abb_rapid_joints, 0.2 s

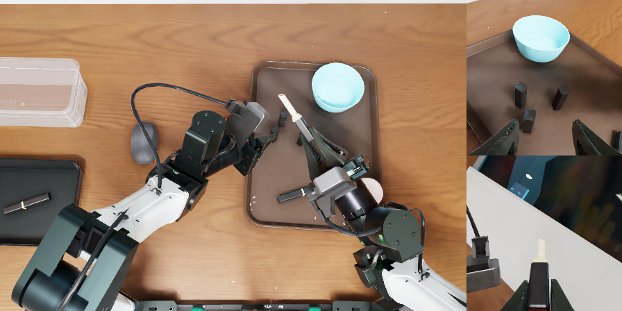R joints 27 65 9 74 -10 -32, 281 -80 285, 77 57 29, 35 -76 55, 14. L joints -31 94 40 26 22 0, 349 -19 136, 53 -72 -44, -75 -64 16, 36. Camera 26 42 908, 34 0 -94, 0 -100 0
T_ROB_R: MoveAbsJ [27.3,65.2,9.3,73.8,-10.0,-31.8], vmax, fine, tool0;
T_ROB_R: g_MoveTo 13.9;
T_ROB_L: MoveAbsJ [-31.0,94.2,40.2,25.6,22.1,-0.3], vmax, fine, tool0;
T_ROB_L: g_MoveTo 36.2;

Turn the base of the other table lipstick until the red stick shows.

T_ROB_R: MoveAbsJ [28.0,65.1,9.5,73.8,-9.0,-61.2], vmax, fine, tool0;
T_ROB_R: g_MoveTo 0.0;
T_ROB_L: MoveAbsJ [-29.8,83.6,42.0,14.3,26.1,-11.3], vmax, fine, tool0;
T_ROB_L: g_MoveTo 36.3;
